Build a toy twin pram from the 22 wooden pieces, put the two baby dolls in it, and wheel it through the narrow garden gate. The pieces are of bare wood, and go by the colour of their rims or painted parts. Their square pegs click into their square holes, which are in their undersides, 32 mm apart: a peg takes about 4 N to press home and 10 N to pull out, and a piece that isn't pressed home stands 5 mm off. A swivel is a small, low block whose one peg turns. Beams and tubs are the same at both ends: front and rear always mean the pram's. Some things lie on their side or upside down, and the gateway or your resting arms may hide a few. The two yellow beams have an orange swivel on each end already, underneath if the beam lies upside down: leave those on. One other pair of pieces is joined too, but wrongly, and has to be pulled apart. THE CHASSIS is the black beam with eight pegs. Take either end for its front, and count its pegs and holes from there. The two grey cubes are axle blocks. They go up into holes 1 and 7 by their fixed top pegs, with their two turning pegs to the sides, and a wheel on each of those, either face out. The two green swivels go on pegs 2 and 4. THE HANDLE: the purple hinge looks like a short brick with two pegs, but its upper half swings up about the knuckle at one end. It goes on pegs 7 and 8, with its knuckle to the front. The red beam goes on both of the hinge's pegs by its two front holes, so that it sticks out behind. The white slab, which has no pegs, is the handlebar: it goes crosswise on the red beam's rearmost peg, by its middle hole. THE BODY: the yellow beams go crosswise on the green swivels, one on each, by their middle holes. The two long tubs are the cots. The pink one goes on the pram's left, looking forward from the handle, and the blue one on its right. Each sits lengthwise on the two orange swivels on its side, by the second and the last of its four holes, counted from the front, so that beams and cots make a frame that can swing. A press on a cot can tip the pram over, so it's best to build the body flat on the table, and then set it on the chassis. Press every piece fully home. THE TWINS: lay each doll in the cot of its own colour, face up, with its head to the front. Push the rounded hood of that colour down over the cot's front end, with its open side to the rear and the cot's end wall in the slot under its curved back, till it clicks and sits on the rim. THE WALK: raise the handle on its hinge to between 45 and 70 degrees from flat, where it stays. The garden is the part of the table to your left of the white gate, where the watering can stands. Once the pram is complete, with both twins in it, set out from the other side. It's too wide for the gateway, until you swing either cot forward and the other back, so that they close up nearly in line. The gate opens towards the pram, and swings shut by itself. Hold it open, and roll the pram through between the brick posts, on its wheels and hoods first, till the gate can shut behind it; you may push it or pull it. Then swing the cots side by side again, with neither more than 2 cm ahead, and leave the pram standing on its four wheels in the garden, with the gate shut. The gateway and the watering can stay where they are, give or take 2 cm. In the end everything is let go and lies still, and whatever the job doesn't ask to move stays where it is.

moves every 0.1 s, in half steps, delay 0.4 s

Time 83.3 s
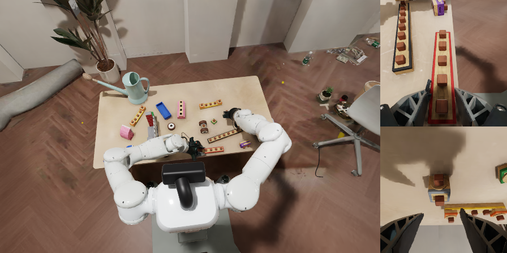C562 R557808446480571567403497474051e584708347 L515820376570571508513499401031e407743333

hold
hold
hold
L500504500
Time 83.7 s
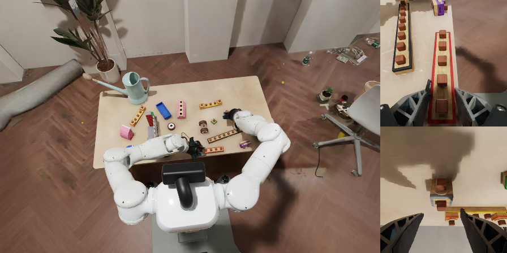C562 R557810446481571568404500473051e584710347 L515820376570571508513499401031e407743333

L500510500504500498490
L500510502
L496510500
L496506504
L498506502
L500506502
L500508500
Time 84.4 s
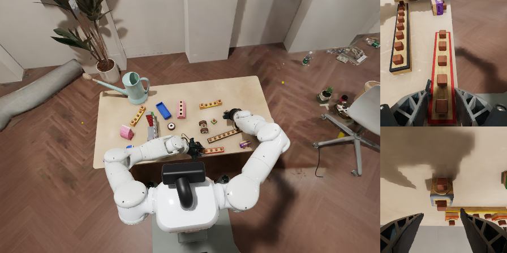C562 R557810446481570568404500473051e584710347 L515822376570570509512501401031e408744333

L498506502
L498504502
L500500500
hold
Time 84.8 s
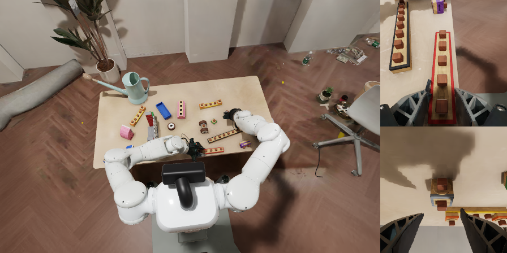C562 R557810446481570568404500473051e584710347 L515823376570570509512501401031e408744333

hold
hold
hold
L500500500500500500516
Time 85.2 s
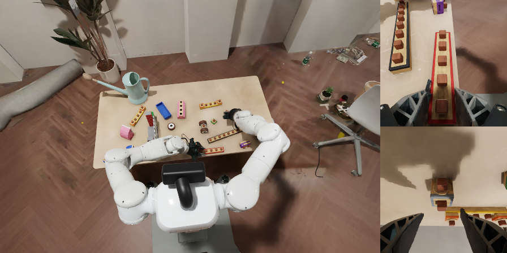C562 R557810446481570568404500473051e584710347 L515823376570570510513501401031e408744333

L500500500500500500516
L500500500500500500514
hold
hold
hold
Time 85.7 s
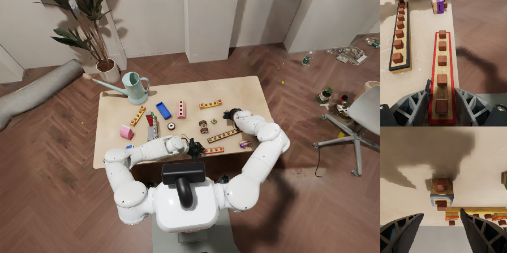C562 R557810446481570568404500473051e584710347 L515823376570570510513501401044e408744333

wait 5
R498516498
R498530498
R498536496
R498528498
R498522500500502500500
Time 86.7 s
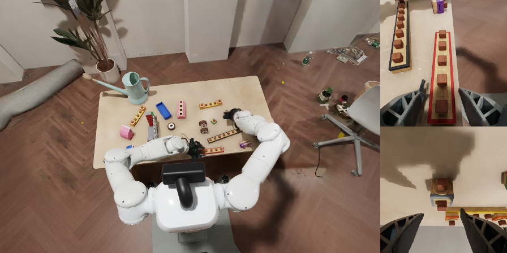C562 R557810446481570568404500473051e583710347 L515823376570570510513501401045e408744333

R498518500
R500514500
R500514500
R498514502
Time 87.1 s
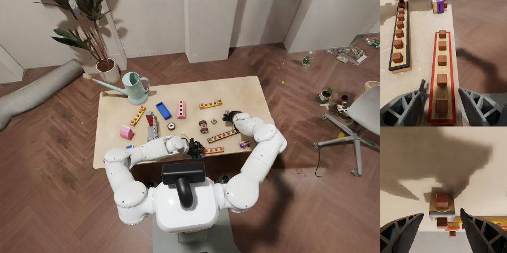C562 R557817445481571568404500473051e581714348 L515823376570570510513501401045e408744333

R498514500
R500506500500500500460
R500502500500500500460
R498498502500500500462
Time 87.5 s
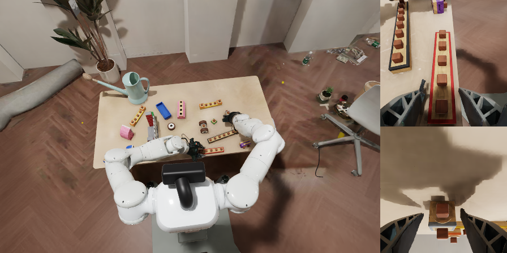C562 R557819445481571568404500474051e580716349 L515823376570570510513501401045e408744333

R498498502500500500469
R498498502500500500469
R500498502500500500469
hold
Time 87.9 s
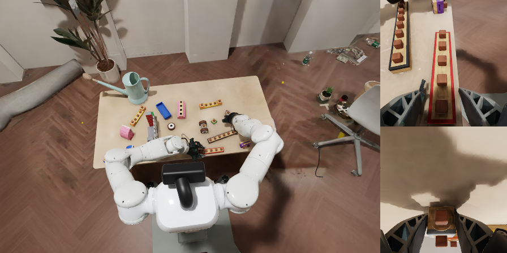C562 R557821445481571568404500474031e580717349 L515823376570570510513501401045e408744333

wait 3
R500476500497506510490 L500464500
R500454500493512518490 L500430500
R494450498493516520490 L481422517
R484462495492516522490 L460438525
R481472489492514522490 L448450528
R481476489493514520490 L446456530
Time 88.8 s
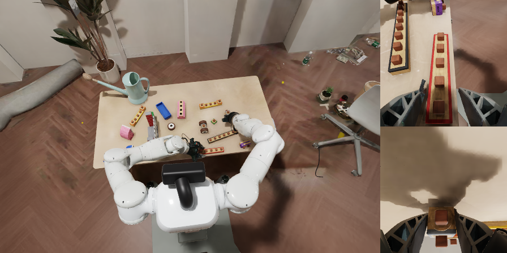C562 R557817445480572567403494478031e581715348 L516817376570571509512500401045e406742333

R479480488491514519490 L442462532
R473480488491514519490 L437466536e469482480
R485486491495508512490 L460478525e481494485
R483488489493508512490 L458480527498492502506
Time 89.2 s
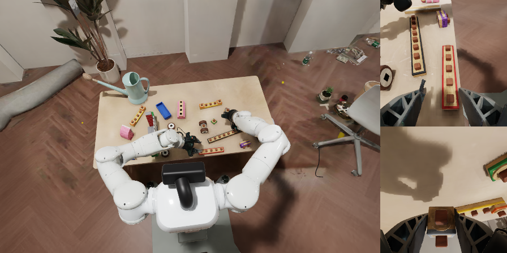C562 R554811444477572566403480488031e585712346 L509807379571570509512501401045e400736332

R481488487491512515490 L446476526494488506506
R473482488491514519490 L435468537495484508500
R485490491493508512490 L462476523498490506500
R483492489493508512490 L460478521498490506500
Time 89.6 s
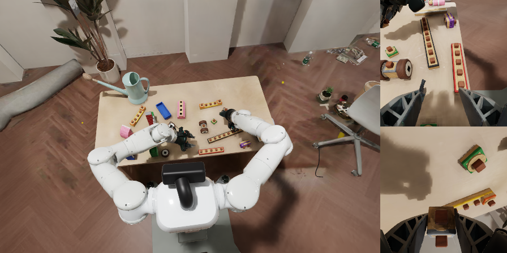C562 R550808442475573563405469497031e587710344 L499801384570570509513500401047e395732329

R477492486491514515490 L448474526496486506500
R469488484491514519490 L433466537495482508500
R481492491495508512490e511508491 L458478523498488504500
R485494491493510512490 L458478525500488504500
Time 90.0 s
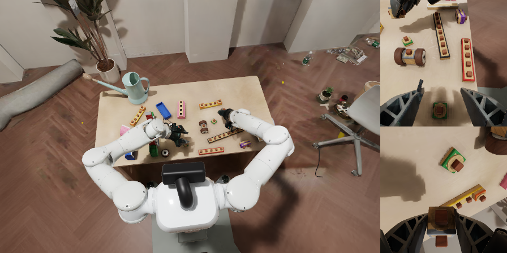C562 R546805440472574561409459508031e589709343 L489797389566574512522497402051e391728327

R477498484489514515490 L446478528496486506500
R469496480489514517490 L435468535496482506500
R481496487493508512490 L458480525498488504500e493498489
R481498487493508512490 L456480525498488504500e493498489
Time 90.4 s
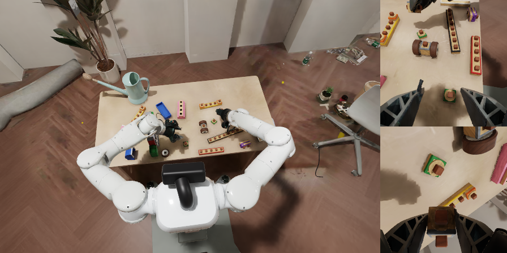C562 R541803439469574560415450518031e590709342 L479792394562577516531495405051e388725325

R477498486489512515490 L446478528498484506500
R469498482487514517490 L431472537498480506500
R481500489493508510490 L456482525498488504500
R479502486493508510490 L456484525498488504500
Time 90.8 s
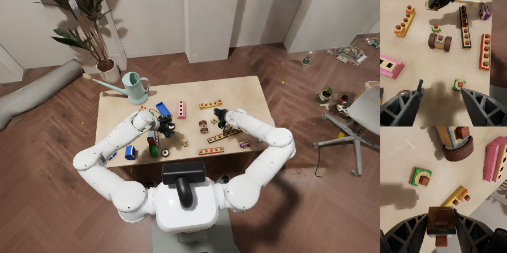C562 R537802436467574558423443528031e591710341 L470788399557580519539494408051e386723323

R475500484489514515490 L446480528498484506500
R469498482487514517490 L431476537498480506500
R483500487491508509490 L454482525500488502500
R483502487491508509490 L454486523500488502500
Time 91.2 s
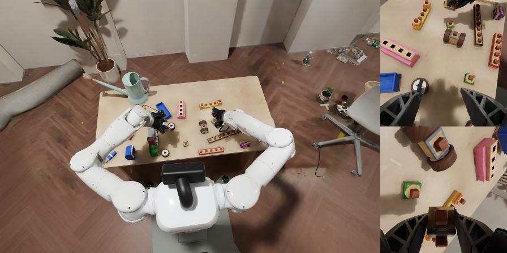C562 R532801434464575556431439538031e591711341 L460784404552582523549494413051e385721322

R475502484489514515490 L444484528498484504500
R467502482487514517490 L429480537498480506500
R479504486491508509490 L454486525500486502500
R481502489491508509490e502516496 L452488525500486502500
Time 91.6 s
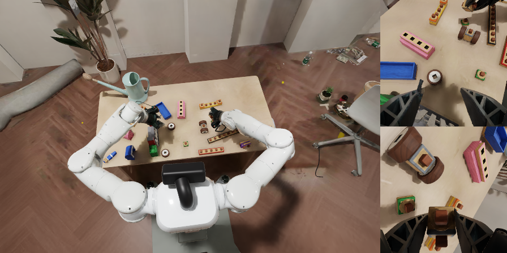C562 R527800432461575553440436548031e591711341 L450781409548584527557494418051e384719322

R473502484489512513490e502518496 L440490528500484504500e498480502
R467504480487516517490 L427486537500480504500e498478504
R481506485491508509490 L450494522500486504500
R479504486491508509490 L452496523500486504500
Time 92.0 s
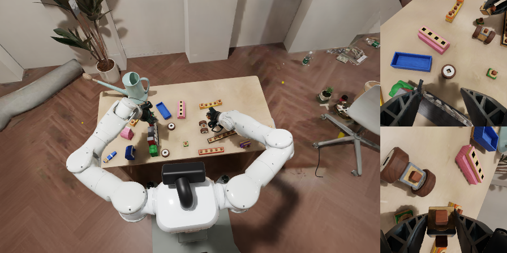C562 R523800430459575551451434557031e591713341 L440778415543585531565494424051e384717322

R473504484487512513490 L442498528500484502500
R465504479485514517490 L427496535500480504500
R479502486491508509490 L454498523500488502500
R479502486491508509490 L458500523500488502500
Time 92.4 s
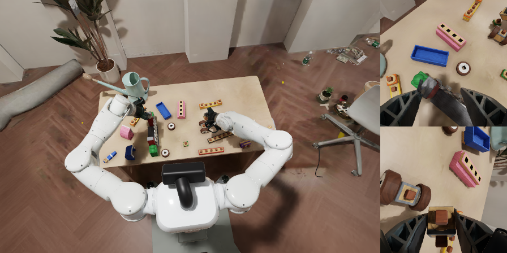C562 R518800427457575550462434565031e590715341 L430776420537586535573496432051e384714322

R473502484487512513490 L444506528500484502500
R465502481485512515490 L427508535500480504500
R477502486491508509490 L452506523500486502500
R477504486491508509490 L461516519502488502500
